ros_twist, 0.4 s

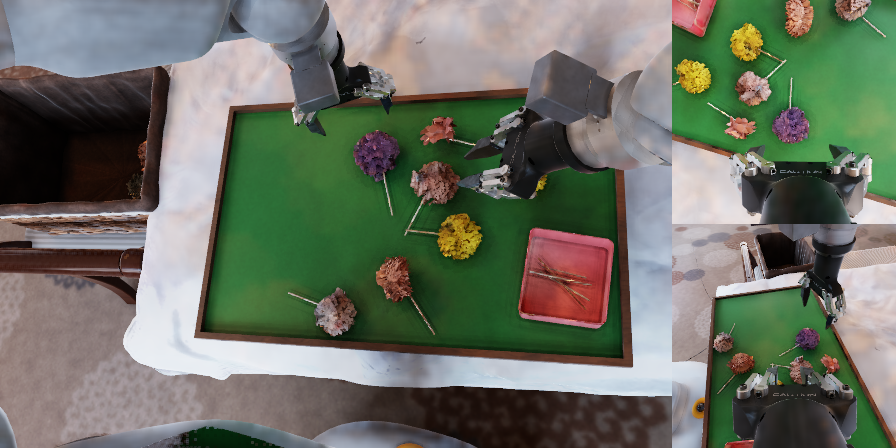R 432 -85 257, 4 65 -76, 100 -7 -1, 33. L 518 97 166, 0 0 -100, -44 90 0, 94. Camera 177 -186 914, 23 34 -91, 23 -93 -28

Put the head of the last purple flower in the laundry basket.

right_twist: {linear: {x: 0.000, y: 0.000, z: 0.000}, angular: {x: 0.00, y: 0.00, z: 0.00}}
right_gripper: {position: 0.033}
left_twist: {linear: {x: -0.007, y: -0.012, z: 0.001}, angular: {x: 0.01, y: 0.00, z: -0.03}}
left_gripper: {position: 0.094}
